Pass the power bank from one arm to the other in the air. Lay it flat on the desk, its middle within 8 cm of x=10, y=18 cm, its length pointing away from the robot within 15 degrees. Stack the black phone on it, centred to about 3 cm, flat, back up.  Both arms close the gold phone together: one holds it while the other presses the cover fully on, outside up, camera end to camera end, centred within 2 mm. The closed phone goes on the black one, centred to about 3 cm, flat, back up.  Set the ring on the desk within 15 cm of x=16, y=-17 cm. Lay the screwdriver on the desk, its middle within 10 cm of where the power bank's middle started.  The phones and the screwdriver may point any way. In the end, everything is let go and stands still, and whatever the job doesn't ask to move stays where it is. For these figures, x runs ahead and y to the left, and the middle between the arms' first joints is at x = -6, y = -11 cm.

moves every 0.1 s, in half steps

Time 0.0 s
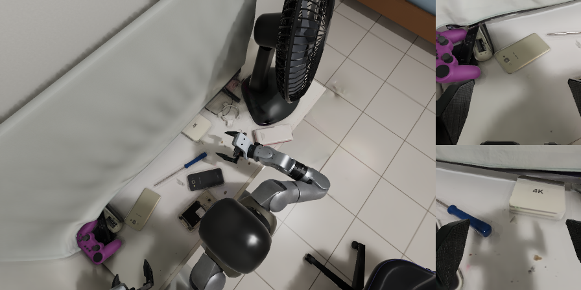C574 R504697309414532539542503591083e580681268 L436674210466559573589496545082e477672162

R527504513499494493500
R553506527498488486500
R554502531499488484500
R556496535502488484500
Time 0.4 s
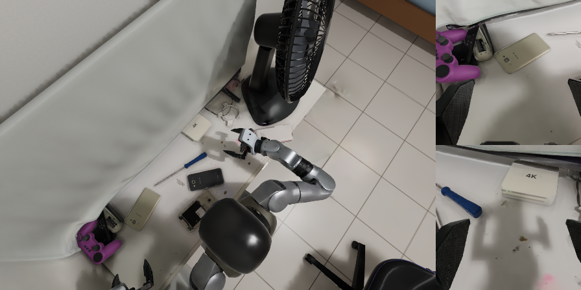C574 R511699313414540533537502593083e582677268 L436674210466559573589496545082e477672162

R563498534502486482500
R574502540503484480500
R577502540503484480500
R580504540505484479500
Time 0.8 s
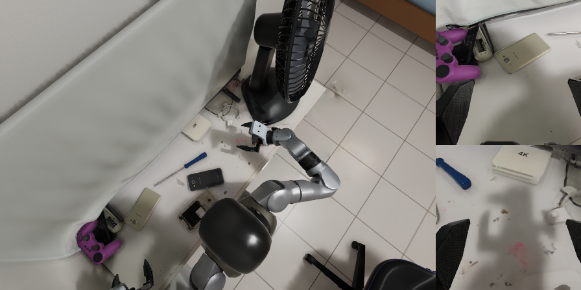C574 R523700318417550523527499596083e583672270 L436674210466559573589496545082e477672162

R580504537503484477500
R580506535505484476500
R581508530508484476500
R579508527508484476500
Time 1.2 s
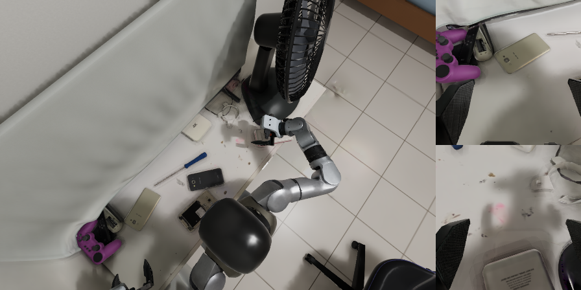C574 R537702323422561515516495599083e583669273 L436674210466559573589496545082e477672162

R579512522509484478500
R576514516509482478500
R572516512508484479500
R549508508506490483500
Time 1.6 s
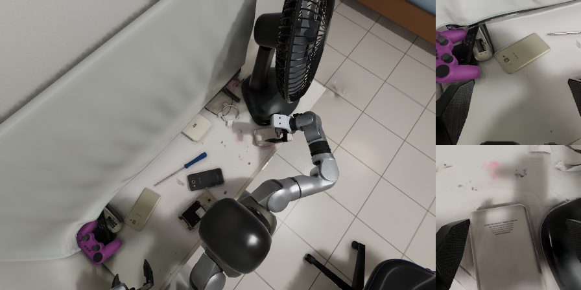C574 R549705325430570511505490599083e582668275 L436674210466559573589496545082e477672162

R538508502507492487500
R533508497506492489500
R533508497507492490500e501482501
R528506495506496492500e501478501
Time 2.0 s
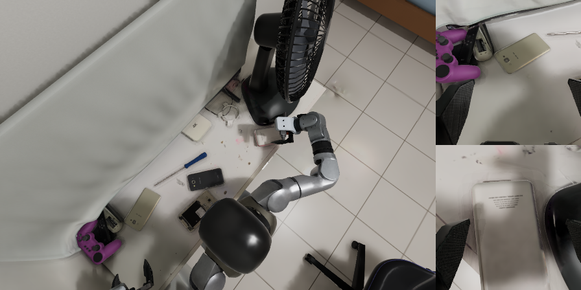C574 R555707324435575508498487599083e582668275 L436674210466559573589496545082e477672162

R518502499504496496500
R511498503506496500500
R514500503506498497500
R517502500504498496500
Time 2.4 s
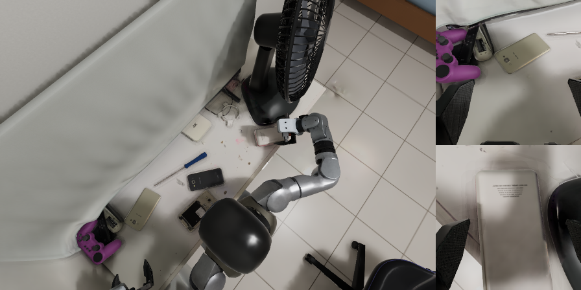C574 R557708323436576508495485599083e582666276 L437674210466559573589496545082e477672162

R518504499503498494500
R517502500e498484504
R510498502e498482504
R501494504
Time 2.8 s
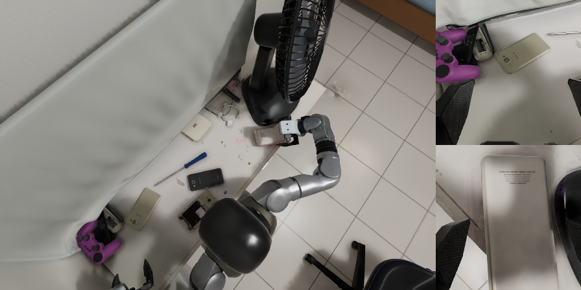C574 R560709322438578508493485599083e582665276 L437674210466559573589496545082e477672162

R497492508
R500492506
R500494506
R501494504
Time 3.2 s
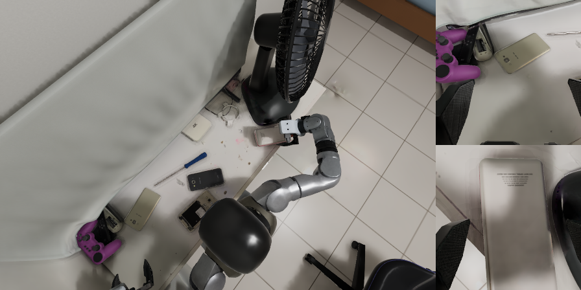C574 R559709323438578508494485599083e582665276 L437674210466559573589496545082e477672162

R501496504
R500496503
hold
hold
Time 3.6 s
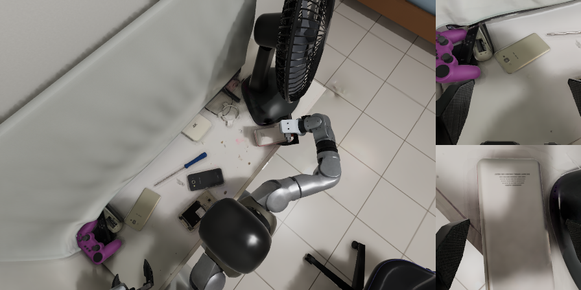C574 R560709323437578509494484599083e582664276 L437674210466559573589496545082e477672162

hold
hold
R520500501502490490500
R541498500505480479500
R537514501503486480500
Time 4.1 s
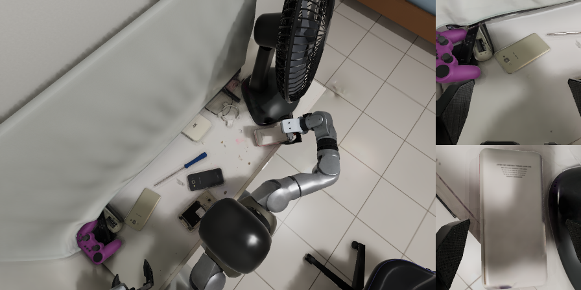C574 R563708324442581507487483598083e581664278 L437674210466559573589496545082e477672162

R523532498500494489500
R507536496
R507534493e496502510
R507526496e494498511
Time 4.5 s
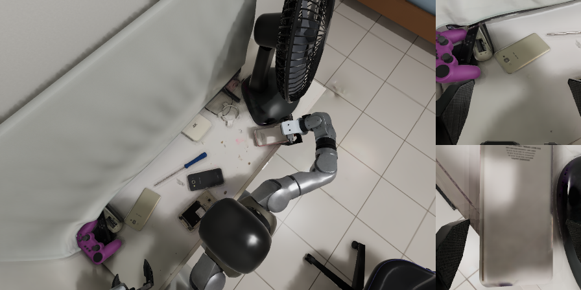C574 R564712324444583506484483597083e580666280 L437674210466559573589496545082e477672162

R503518503
R500512511
R501510513
R504516507489500497500
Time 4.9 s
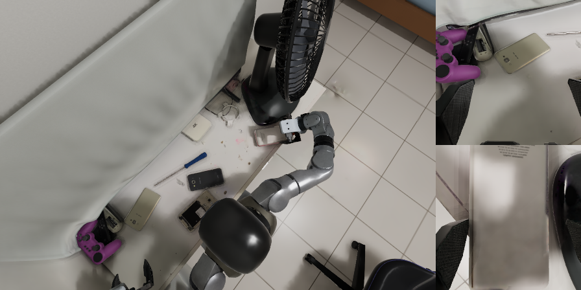C574 R563714326443582505484483597083e578668282 L437674210466559573589496545082e477672162

R506522500482500495500
R507524499482502492500
R512524492480502491500e482504522
R510522488483500491500
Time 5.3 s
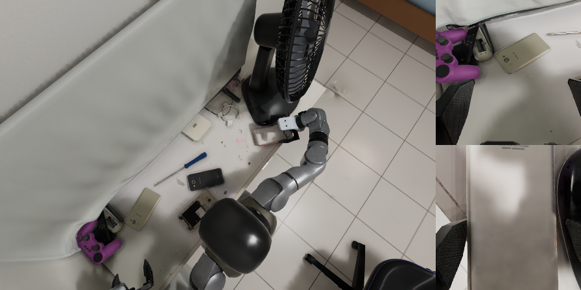C574 R563717327444583498485492598083e575671287 L437674210466559573589496545082e477672162

R507520487483500494500
R507520487487500495500
R509514492490500496500
R512512489492500494500
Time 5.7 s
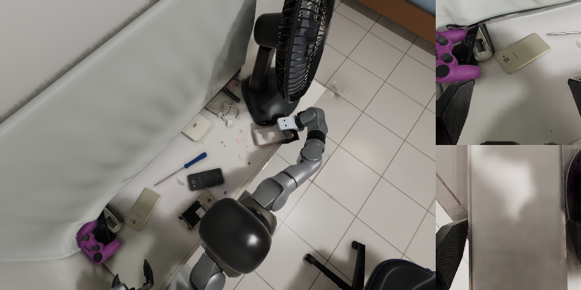C574 R563719326445583494485497599083e573672289 L437674210466559573589496545082e477672162

R506508492496500496479
R503506494497500497479
R500504494496498498488
R502504496497498497489
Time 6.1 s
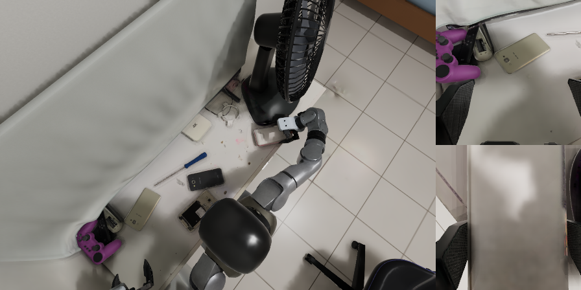C574 R564719326445583493485498599074e573672289 L437674210466559573589496545082e477672162

R504506493497498497489
R502504496
R502504496
R502504496
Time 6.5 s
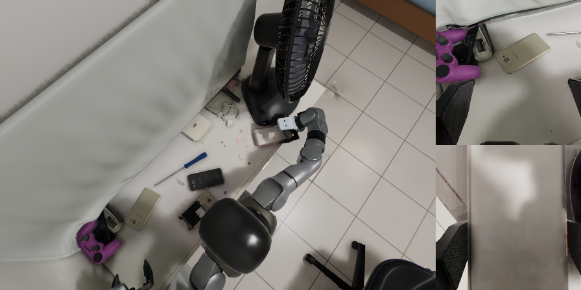C574 R564719326446584493485498599074e573672289 L437674210466559573589496545082e477672162

R500504497
R502504496
R502504496
hold
R501504499
R500504497
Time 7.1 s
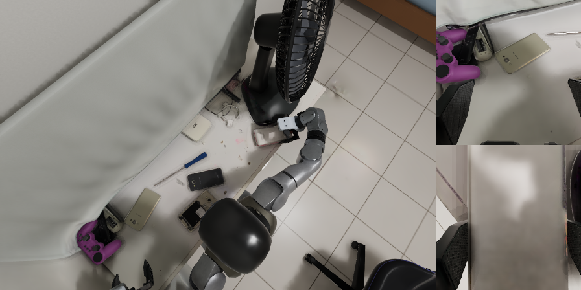C574 R564719326446584493484498599074e573672289 L437674210466559573589496545082e477672162

R502504496
R502504496
hold
R487480495 L505516526506510500500
R470458492 L510534548510522499500
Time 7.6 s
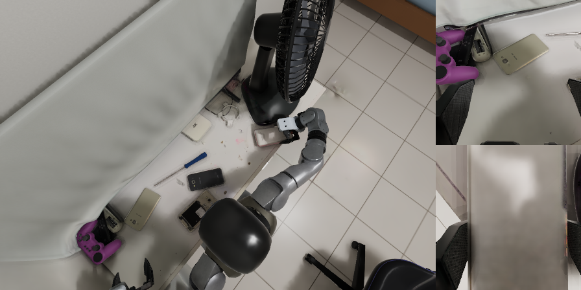C574 R565719324449586491485502599074e574670288 L437675212468557576591495542082e477674163

R462450495 L513536554508524500500
R443450518510498513490 L518542557506526497500
R450456526512500513490 L524542563509530497500e503518506
R466464516508500509490 L527540563510530496500e504516504
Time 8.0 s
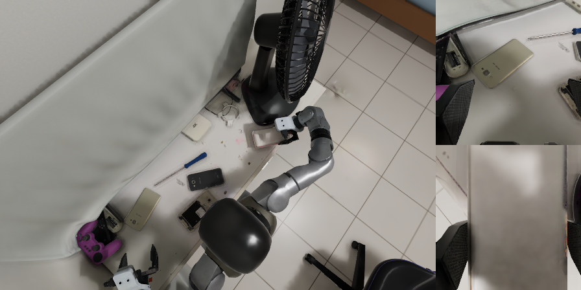C574 R561713322450586490485503599074e576661286 L439682222481553582596492527082e476680165

R449472518505490511490 L532534566513532496500
R424474525507480516490e474490530 L536532570513532496500
R424482522504480516490e469494535 L537532565510532496500
R426488509500478514490 L541530560509530497500
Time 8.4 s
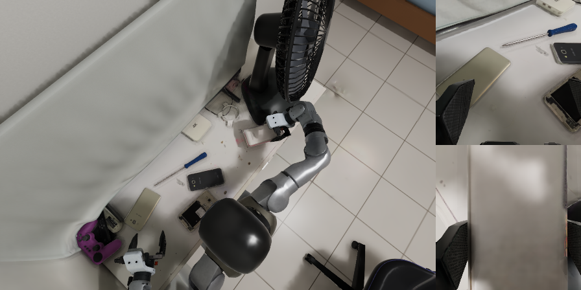C574 R550711325446583485474501597074e573659290 L445688233498547588599488509082e474683167

R422488505498478513490 L544528558507530496500
R416486502498472510490 L548524559509530495500
R412484498500470508490 L536516541506522497500
R415486489500470506490 L523508522503514500500
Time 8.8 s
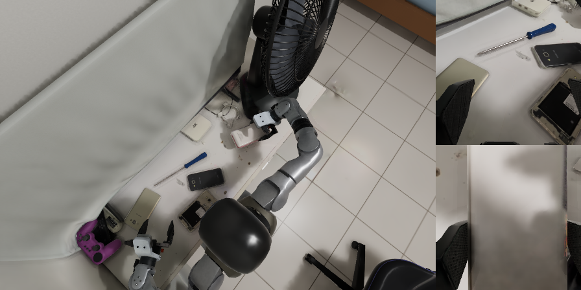C574 R536710325444579474460501592074e569661294 L451692241512544589599485495082e471686169

R417486485500470506490 L512502510501506501500
R444488490501480504490 L507498507
R445488486503480503490 L507498507501504501500
R437486477501476501490 L508498509e497492497
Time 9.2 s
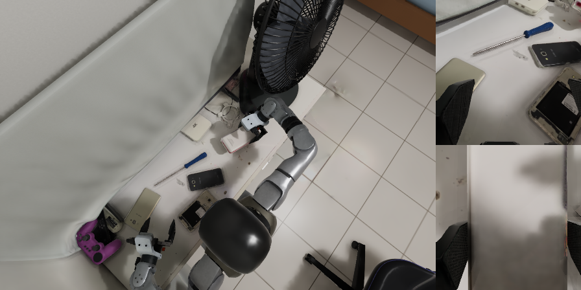C574 R525710322448578465447503585074e565663297 L451693242513544589599484493082e471686169

R417482474503472506490 L510496510504506502500e497490497
R444484484503482506490 L510494507504506502500
R451490478501484501490 L507494507504506502500
R443488469503480503490e480498514 L508496509
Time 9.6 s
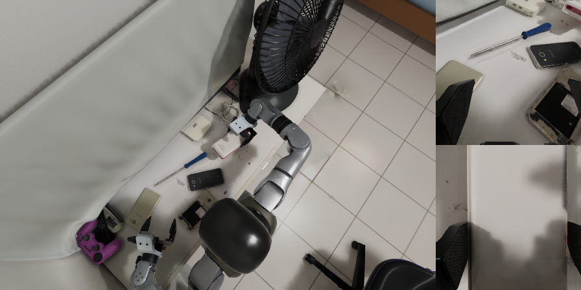C574 R515710317452577458437503578074e562665299 L452693243515543589598484491082e471685169

R420482460503474506490e471504519 L511498509
R448488472501482504490 L510496507
R453490468501484501490 L510496507503506500500
R446488460503482503490 L510496507503506500500
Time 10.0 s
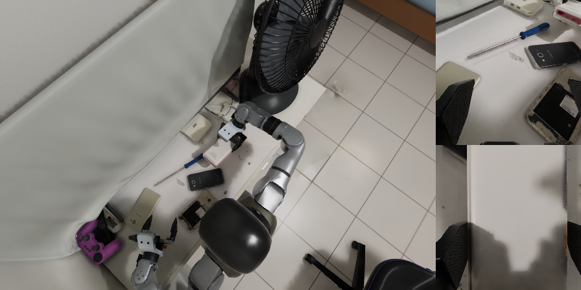C574 R506710311458577452428504570074e558667302 L453694244516543589598484490082e471685169

R428480450504476507490 L511496509503506500500
R451484469504484504490 L507496507
R454486466504484504490 L508496509501506501500
R447484459506482503490 L510496507501506501500e493490498
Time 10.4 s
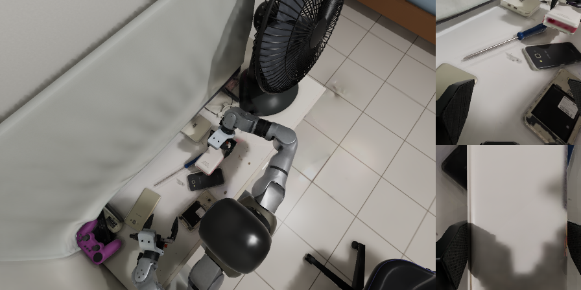C574 R497709303463577448421503561074e553670304 L454694244518543589598483488082e470685170

R432480443506478506490e453502517 L511496509501506501500e494488497
R453484465506486506490e467492512 L508496506
R460488461504486504490 L508494509
R450486448503484503490 L508496509503504500500
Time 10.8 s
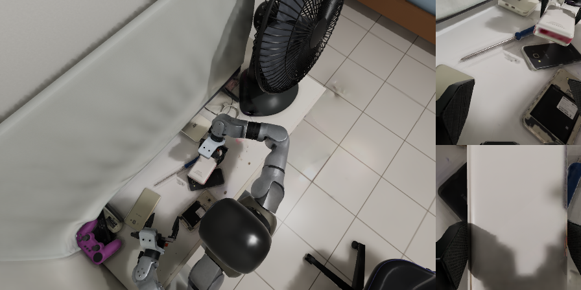C574 R489709295469579446415503553074e546670306 L455694245519542589598483487082e470684169

R437480436506478506490 L511496509503506500500
R457484461506486506490 L510496507503506500500
R461486462506488503490 L508496506503506503500
R452482452507486504490 L510496507503506503500
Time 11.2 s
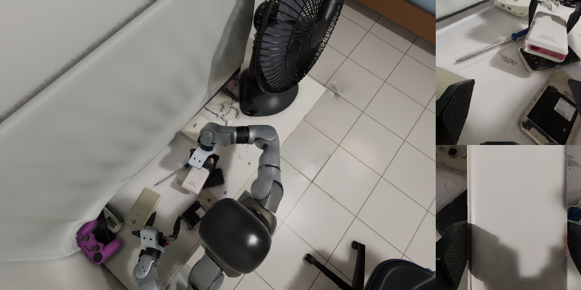C574 R482709287475580445411504546074e538672307 L456694246521542588597482485082e469684170

R439478436507480507490 L508496509501506501500
R460482461506486506490 L507496507
R461484459507488504490 L507496507
R455482449508486506490e439484494 L510496507503504500500
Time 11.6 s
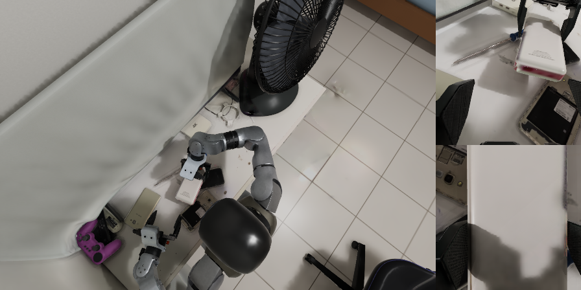C574 R475709278481582445407503537074e528673306 L456695247522542588597482484082e469684170

R445480436507482507490e428482488 L511496509503506500500
R463484458504488504490 L510496507503506500500e496488498
R470484462503490506490 L508496506e496488496
R468482467504492507490 L508494506
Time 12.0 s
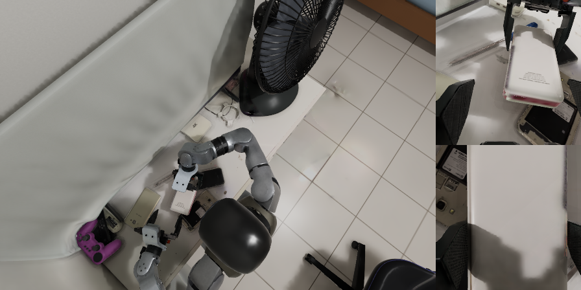C574 R470709269486583446405504531074e519672304 L457695247524542588597482482082e468683170

R467478462503490509490 L507492507
R468478472504492507490 L508494506
R472478479503494509490 L508494506503506503500
R475478480503494509490 L507494504503506503500
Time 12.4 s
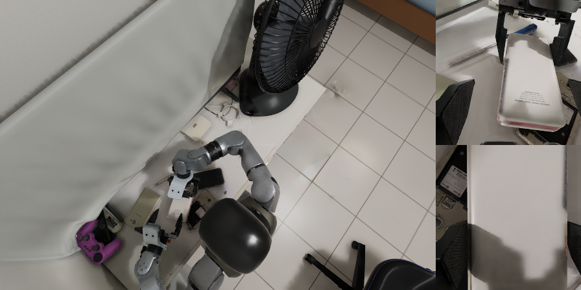C574 R467709264489584446404504527074e513672302 L458695248524541588597481482082e468683170

R478478482503494509490 L507494504
R476476484504494510490 L504494504
R479478487503494511490 L504496504
R479478487501494510490 L504498502
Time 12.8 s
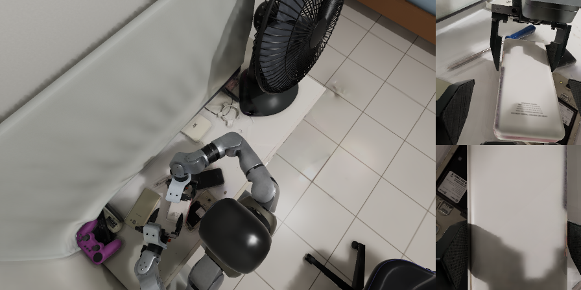C574 R466709262490584447403504526074e511672301 L458695248525541588597483481082e468683170

R479476484501494510490 L504498502
R481476485501494510490
R483476491501496510490
R485476495501498510490 Le499490496
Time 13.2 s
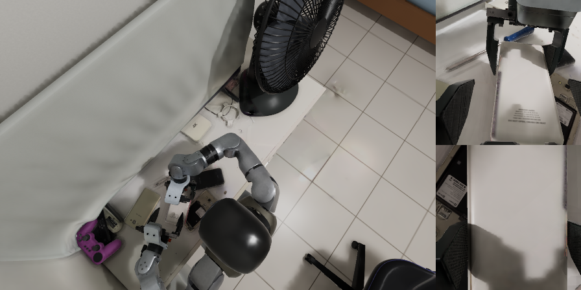C574 R465709261490584447403504525074e510672300 L458694248525541588597483480082e468683170

R485476495501496510490 Le499490496
R486476494501496510490
R486476494501496510490
R489480494500498508490
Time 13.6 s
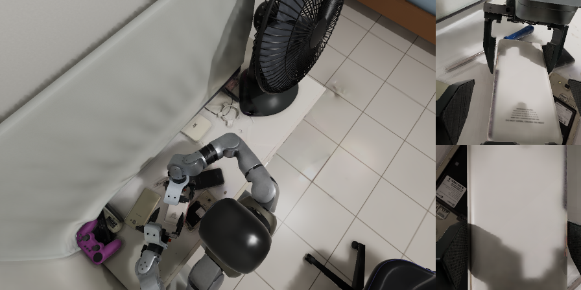C574 R464708261489585448403502524074e509671300 L459694249525541588597483480082e468682170

R492486494498498507490
R494492497
R499496499
hold
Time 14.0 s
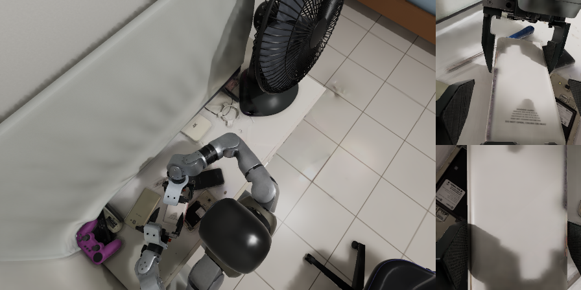C574 R463707261487584447403500523074e509671300 L458694249525540588597483480082e468682170

hold
hold
hold
L504512504
L508522509
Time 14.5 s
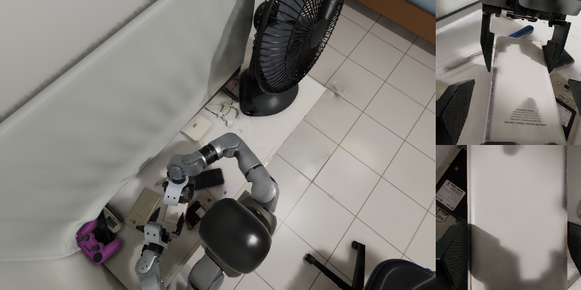C574 R463706260487584447403500523074e509671300 L459695249526540588596482480082e468682170

L510528513
L514530514
L510528510
L506524506
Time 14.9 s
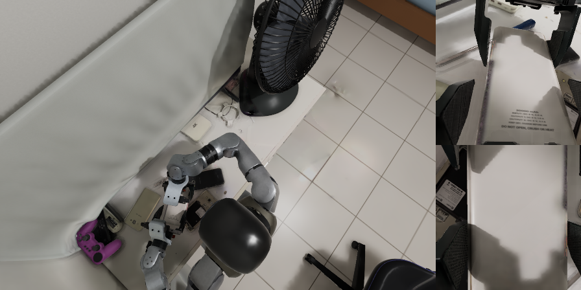C574 R463706261487584447403500523074e509671300 L461700251525540588596482480082e469685171

L507516502
L510512499
L514506498
L518502499
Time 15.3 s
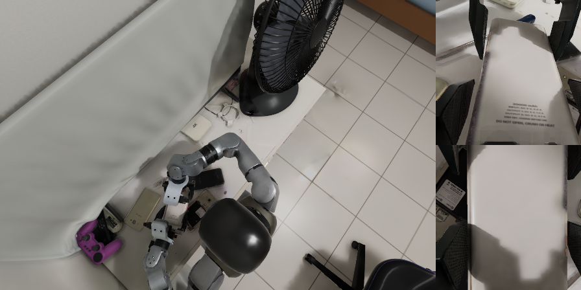C574 R463706261487584447403500523074e509671300 L462703250525541588596482481082e470686170

L516508499503500509500
L511512500504500516500e516496491
L508514500505502517500e512496492
L507514502504504516500
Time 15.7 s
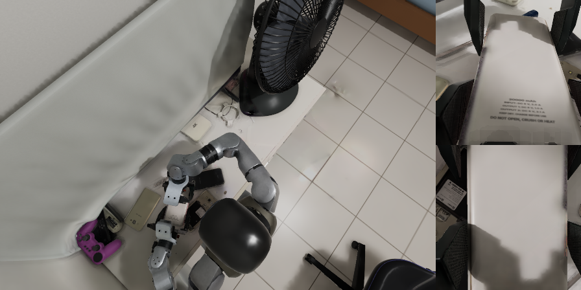C574 R464706261488584447403500523074e509671300 L463705250521541589598490482082e472685169

L504512502503504511500
L503514500501502510500
L503514500503502509500
L503512500503502509500
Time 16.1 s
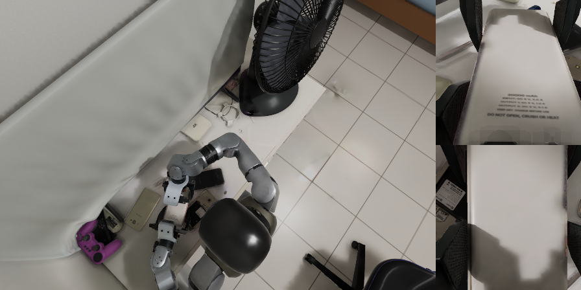C574 R463706261487584448403499523074e509671300 L462707250519541589598497481082e473686169

L504508502
L504502502
L504500502500502500480
L504500502500502500480
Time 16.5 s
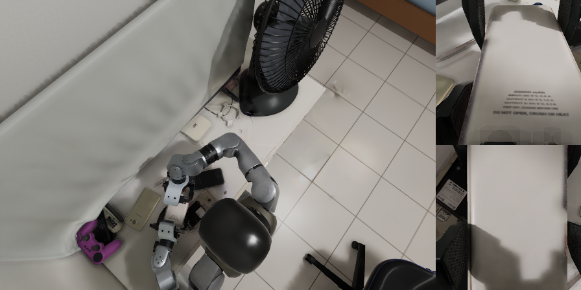C574 R464706260488584447403500523074e509671300 L462708250518541589598499481074e474687169

L508500500500502500489
L506500500500502500489
L506498500500502500489
L506498500
L506500500
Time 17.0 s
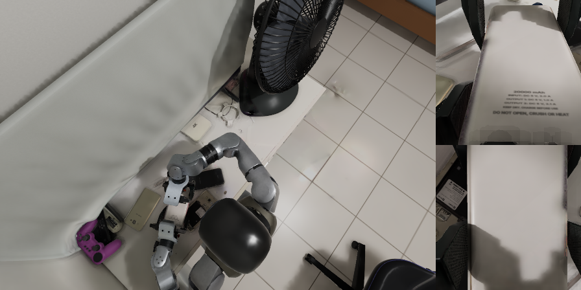C574 R464706260488584447403500522074e509671300 L462708250518541589598499481074e474687169

L506500500
L506500500
L506500500
L506500500
L506500500
L506500500
L506500500
L506498500
R497500500500502500514 L506498500
R497500500500502500509 L506500500
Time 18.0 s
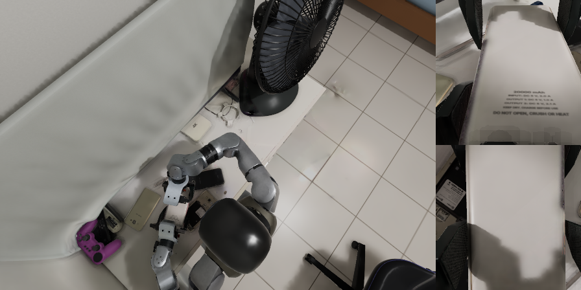C574 R463706261487584447403499523078e509671300 L462708250518542589598498481074e474687169

R499500501501500499506 L506498500
L503492503
R501502499 L503492503
R501504499 L500494503
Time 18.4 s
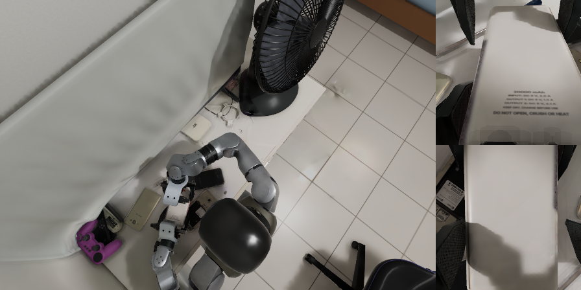C574 R463706260487584447403500523082e509670300 L463708250518543589598498481074e474687169

R501504499 L500494503
R501504499 L500494503
R503478500 L500494503
R501452501 L500494503
R500448500
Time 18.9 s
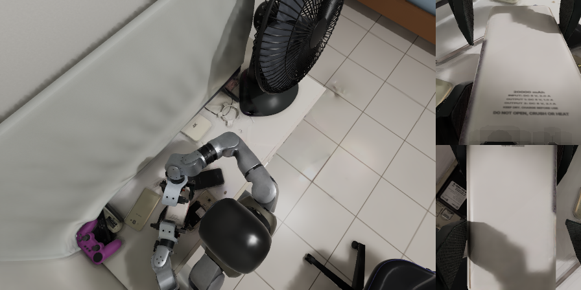C574 R463702261488585448402500522082e508668300 L463707251519540590598499480074e474686168

R499456501 L500506497
R500482506494512503500 L487506471497490497490
R504502507492520500500 L470500445500480500490
R505512511490524501500 L451496436503466503490
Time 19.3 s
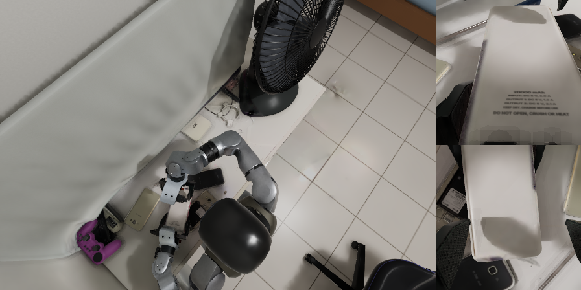C574 R463699262482583448405499530082e510667301 L462709244515542589599494486074e480684165

R505512514490526501500 L441492443505458509490
R505512520491526503500 L441496443503454509490e563480482
R507512521491526503500 L442500439501454507490e560480487
R508512528491524505460 L446500438500454506490
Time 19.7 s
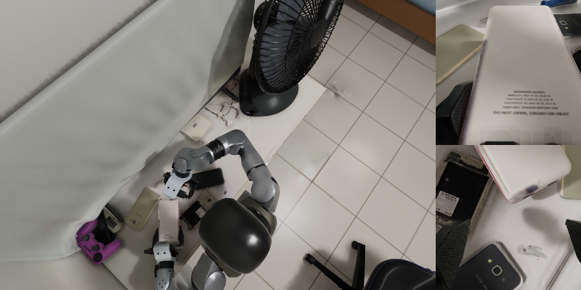C574 R463702266472580448411499546075e515672303 L454709233491542590599496512074e492681162

R509512533491524505460 L448500436503452506490
R508512537491524505470 L454502434501452504490
R509512538491524505489 L455506430498452504490
R509512544491524505500 L462508428498454504490
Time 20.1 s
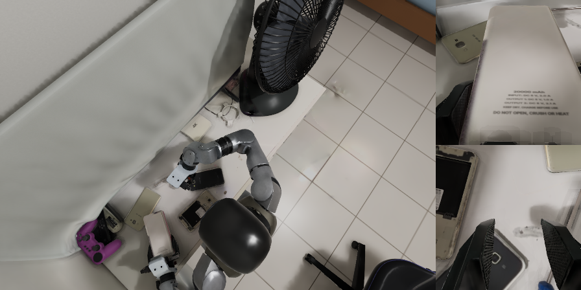C574 R465706273461577450420499560039e522676305 L448710223466541585592497539074e502679163

R509510544493522507500 L467508424498454504490
R510510548491522508500 L475510422497454503490
R510510551491522508500 L484512422496456501490
R508504534494514506500 L490510446496470501490
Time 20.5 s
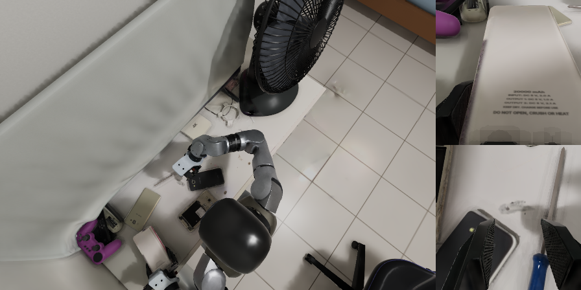C574 R467709282451573453430499571039e530679305 L445711211445541573579497561074e511679165

R506502533496514507500 L494518464497482503490
R508506534496514504500 L496524476497488503490
R509508538496516504500 L499530476496488501490
R508504531496512504500 L500528483496492498490
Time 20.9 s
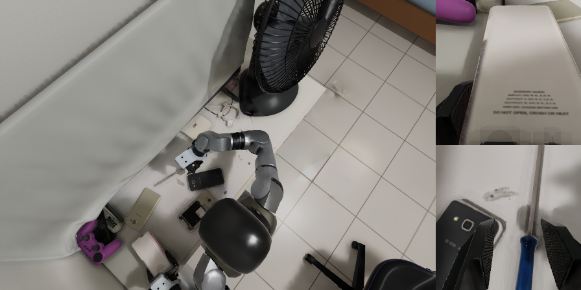C574 R468710288444571457437498578039e535680305 L444715207440540569575498566074e513680167

R508504526496510504500 L500522489
R507504521497506503500 L499518490
R507502516497504503500 L502516490
R508502514499504501500 L502514490
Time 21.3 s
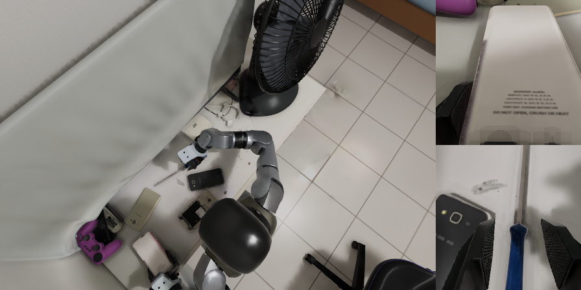C574 R468711292441569459441498581039e537681305 L444718207439541568574498567074e513682168

R508504514497504500500 L500512492
R507504513497504500500 L500512492
R508504512497504500500 L500512492
R508502509 L500512492
